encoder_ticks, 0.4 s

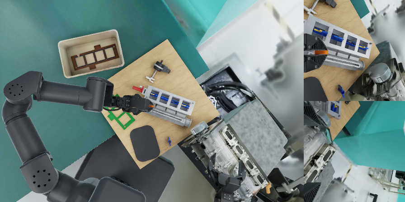R joints 25 -11 -32 -156 -2 71 41, 374 -336 271, 80 19 -57, 25 -97 2, 108. L joints -77 60 -97 -125 74 41 5, 384 63 182, 26 -56 -79, -90 -44 1, 10. Camera 356 33 1532, 4 3 -100, 50 -87 0
2337,1921,1687,269,2022,2855,2516,108,1169,2729,946,620,2886,2510,2101,10

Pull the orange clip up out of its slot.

2337,1921,1687,269,2022,2855,2516,108,1148,2694,899,676,2711,2462,1893,0
